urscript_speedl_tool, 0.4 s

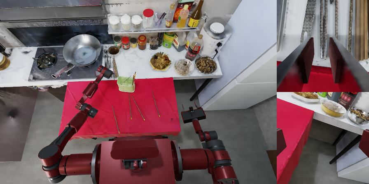R 386 1142 386, -4 40 92, 95 -28 17, 92. L -313 1229 724, -3 93 37, 98 -4 18, 19. Camera 1273, -2 92 40, 100 2 0

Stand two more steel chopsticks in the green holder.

speedl(in_tool([0.000, 0.000, 0.000, 0.00, 0.00, 0.00]), a=5) # right
rq_move(1) # right
speedl(in_tool([-0.011, -0.001, 0.018, 0.00, 0.00, 0.00]), a=5) # left
rq_move(200) # left
